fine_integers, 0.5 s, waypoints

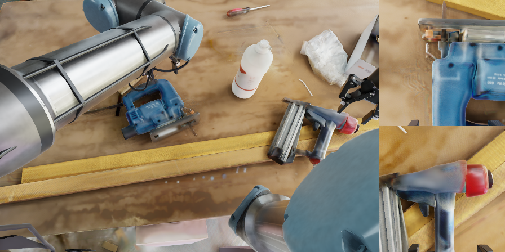R 340 -469 174, -14 9 -99, -57 -82 0, 58. L 530 1 104, -24 -11 -97, -41 91 -1, 68. Camera 76 5 755, 40 -9 -91, -9 -99 6
33988,-46871,17390,-29442,9219,2454,5825,53007,113,10394,5962,-28213,886,6832

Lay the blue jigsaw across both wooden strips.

33995,-46899,17327,-29436,9212,2466,5845,50918,-854,1803,5969,-28200,865,6817
